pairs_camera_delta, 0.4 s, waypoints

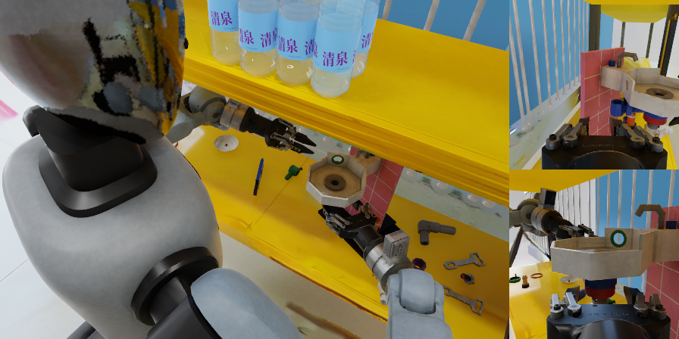R 193 69 956, -35 -56 75, 93 -25 25, 65. L 147 -57 1026, 92 40 -2, -31 67 -68, 29. Camera 924, 0 -70 -71

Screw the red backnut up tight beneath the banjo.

R: position x=-8 y=+0 z=-1 rotation rx=+2.1 ry=+11.1 rz=+12.5 grip=+1 | L: position x=-13 y=+1 z=+37 rotation rx=-0.1 ry=-12.7 rz=-12.0 grip=+1
